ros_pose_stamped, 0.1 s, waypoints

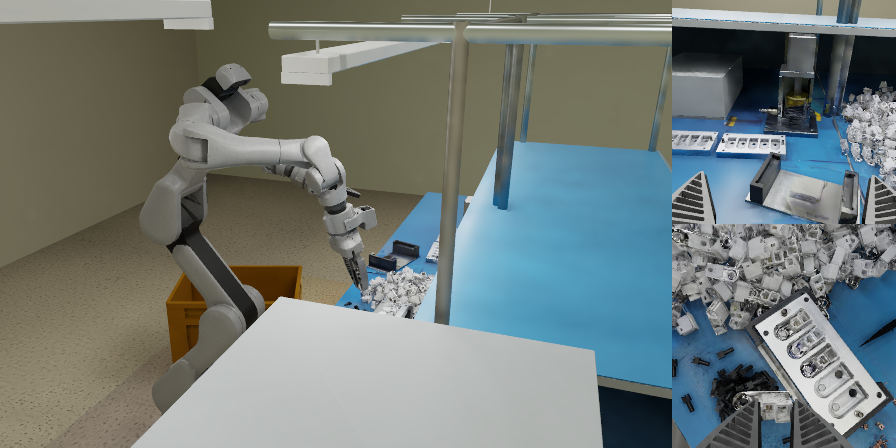R 545 -266 142, 20 23 -95, 78 -62 2, 23. L 337 260 199, 93 0 -36, 1 -100 2, 119. Camera 993 -1658 848, -33 88 -34, 94 35 0
right_pose: {position: {x: 0.5452, y: -0.2661, z: 0.1417}, orientation: {x: -0.889, y: -0.430, z: -0.143, w: 0.060}}
right_gripper: {position: 0.0229}
left_pose: {position: {x: 0.3366, y: 0.2602, z: 0.1994}, orientation: {x: 0.824, y: 0.011, z: 0.566, w: 0.007}}
left_gripper: {position: 0.1191}

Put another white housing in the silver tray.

right_pose: {position: {x: 0.5732, y: -0.2777, z: 0.1397}, orientation: {x: -0.817, y: -0.558, z: -0.143, w: 0.009}}
right_gripper: {position: 0.0162}
